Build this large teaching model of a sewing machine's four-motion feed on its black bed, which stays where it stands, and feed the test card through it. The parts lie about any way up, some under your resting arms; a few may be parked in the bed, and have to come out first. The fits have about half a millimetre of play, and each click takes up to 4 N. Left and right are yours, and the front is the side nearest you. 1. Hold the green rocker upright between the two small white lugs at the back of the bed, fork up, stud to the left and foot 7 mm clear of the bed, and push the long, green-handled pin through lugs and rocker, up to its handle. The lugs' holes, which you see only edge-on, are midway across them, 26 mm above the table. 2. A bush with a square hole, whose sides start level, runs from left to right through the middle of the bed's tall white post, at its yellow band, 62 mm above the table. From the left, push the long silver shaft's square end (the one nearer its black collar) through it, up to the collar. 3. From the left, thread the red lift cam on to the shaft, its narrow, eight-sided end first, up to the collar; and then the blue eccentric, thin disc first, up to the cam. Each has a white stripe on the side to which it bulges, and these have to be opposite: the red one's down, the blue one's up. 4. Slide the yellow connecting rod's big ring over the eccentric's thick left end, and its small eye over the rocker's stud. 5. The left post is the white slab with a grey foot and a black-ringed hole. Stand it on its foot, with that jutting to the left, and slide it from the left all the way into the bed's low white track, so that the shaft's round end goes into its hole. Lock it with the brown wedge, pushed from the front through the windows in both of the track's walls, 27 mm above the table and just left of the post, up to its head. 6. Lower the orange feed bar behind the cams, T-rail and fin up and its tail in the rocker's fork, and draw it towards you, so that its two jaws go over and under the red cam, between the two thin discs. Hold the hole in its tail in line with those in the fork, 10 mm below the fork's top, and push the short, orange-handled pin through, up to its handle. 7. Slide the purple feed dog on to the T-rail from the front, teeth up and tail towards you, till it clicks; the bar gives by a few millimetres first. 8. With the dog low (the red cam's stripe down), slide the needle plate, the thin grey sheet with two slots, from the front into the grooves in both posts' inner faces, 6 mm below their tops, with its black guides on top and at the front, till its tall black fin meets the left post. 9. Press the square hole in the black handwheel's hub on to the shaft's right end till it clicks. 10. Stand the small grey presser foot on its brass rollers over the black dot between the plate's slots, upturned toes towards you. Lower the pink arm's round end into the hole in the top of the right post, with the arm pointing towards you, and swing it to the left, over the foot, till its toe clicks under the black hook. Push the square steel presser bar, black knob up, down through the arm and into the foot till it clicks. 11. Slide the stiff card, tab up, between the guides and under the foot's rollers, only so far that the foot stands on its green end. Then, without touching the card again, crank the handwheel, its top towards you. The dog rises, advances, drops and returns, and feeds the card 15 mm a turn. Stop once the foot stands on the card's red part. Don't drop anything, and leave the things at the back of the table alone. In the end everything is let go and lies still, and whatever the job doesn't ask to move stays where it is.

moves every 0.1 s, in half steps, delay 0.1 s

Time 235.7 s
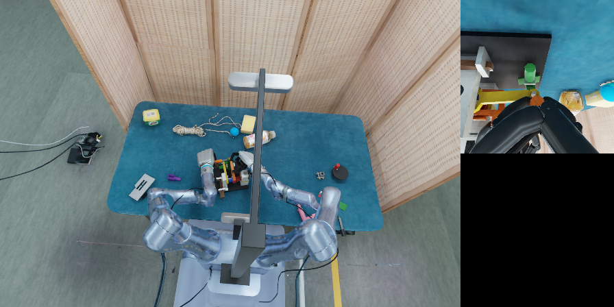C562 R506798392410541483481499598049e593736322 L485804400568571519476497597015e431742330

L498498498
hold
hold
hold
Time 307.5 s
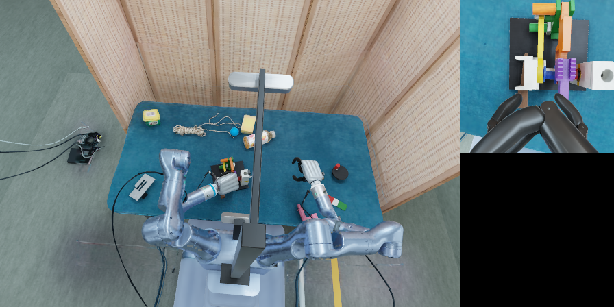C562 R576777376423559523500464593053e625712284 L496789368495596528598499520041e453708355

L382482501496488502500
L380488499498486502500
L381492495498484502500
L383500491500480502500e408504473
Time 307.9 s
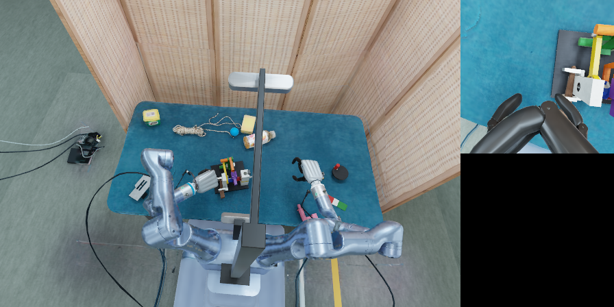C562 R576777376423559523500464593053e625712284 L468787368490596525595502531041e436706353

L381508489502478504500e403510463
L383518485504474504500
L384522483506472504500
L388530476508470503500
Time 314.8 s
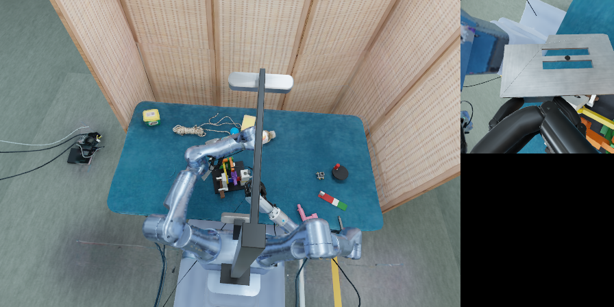C562 R526754353486528595407463497017e607742286 L486763374513576437464563569033e471703353

R453484493534492467500 L603458514508468445490e477464508
R464488505524494476500 L591464513508472451490
R473492514517494483500 L579470510507476457490
R485496519509498491500e499492536 L561476505504482468490
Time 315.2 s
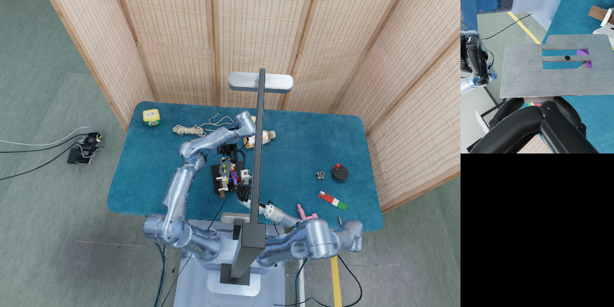C562 R517750353485510598402485486017e608740292 L507756377554568449474570566033e467697355

R492500521 L548478504504486474490
R497504512 L534484503503490482490
R498500504 L522490502501494488490e486492503
L510496499502498494490e488492503
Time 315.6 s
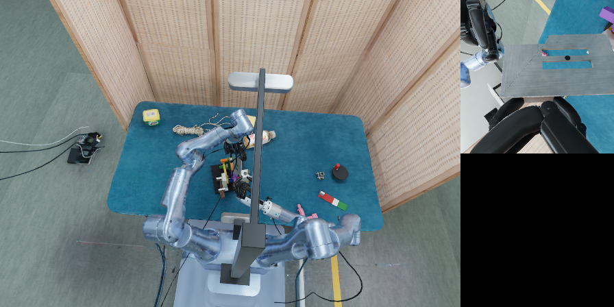C562 R516750356485507599402488486017e608739297 L517753379569558457480573566033e465698355

hold
hold
hold
hold
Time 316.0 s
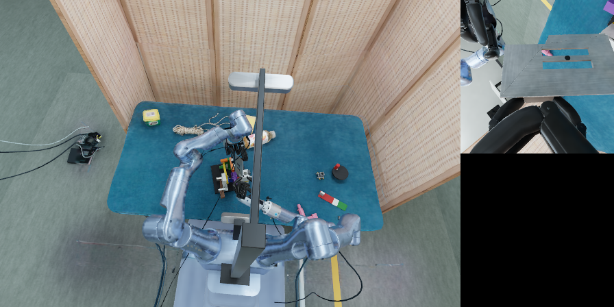C562 R516750356485507599402488486017e608739297 L517752379570557458481573566033e464697355

R500500506
R499502512498500502500
R499502514
R499500514
R499500514498500502500
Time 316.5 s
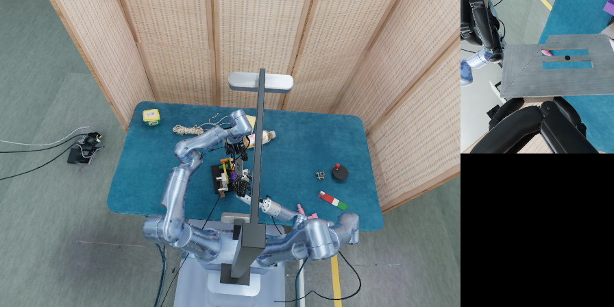C562 R516751358484508598402487486017e607740298 L517752379570557458481573566033e463697355

R499500512
R497502512
R497502512
R499500510
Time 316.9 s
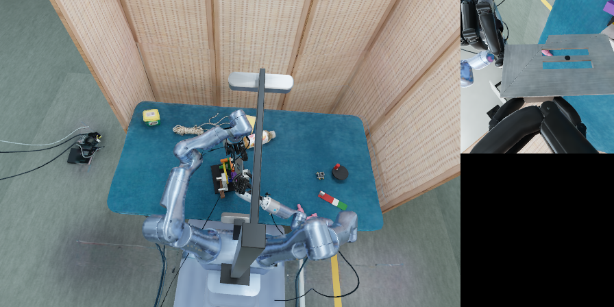C562 R515751361484509598402486486017e606740300 L517752378570557458481573566033e463697355

R499500512
R499500514
R497500512
R497500512
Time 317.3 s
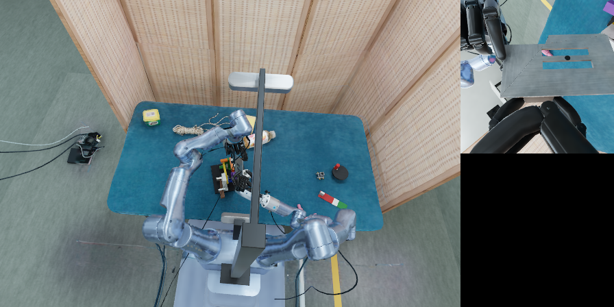C562 R515751363484509598402486486017e605740302 L517752378570557458481573566033e463697355

R497502512
R499500512
R499500510
R499500510
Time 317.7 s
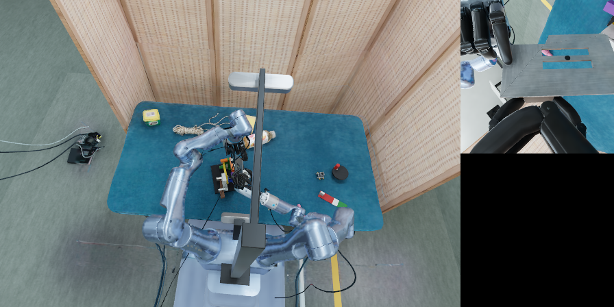C562 R514752366484509598402486486017e604740303 L517752378570557458481573566033e463697355

R498500506
hold
R500500500500502502483
R500500500500502502483
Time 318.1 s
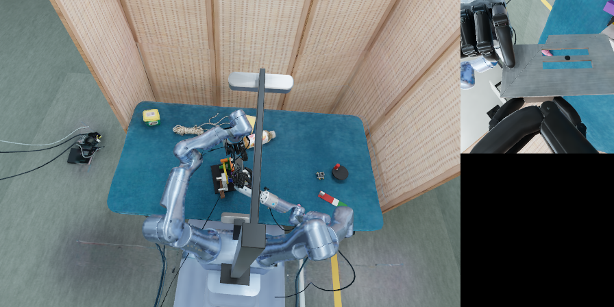C562 R514751367484509598402486486010e603741304 L517752378570557458481573566033e463697355

hold
hold
hold
R500500500
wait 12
L498500502500500500514
L498500502500500500513
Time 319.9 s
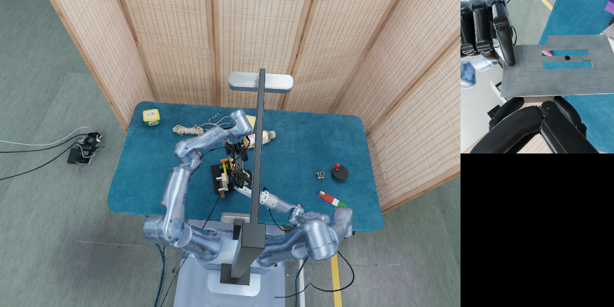C562 R514751367485508598402485486002e603741304 L518752378570557457481573566034e463697355

L498500502500498500510
L502500502500498500505
hold
hold
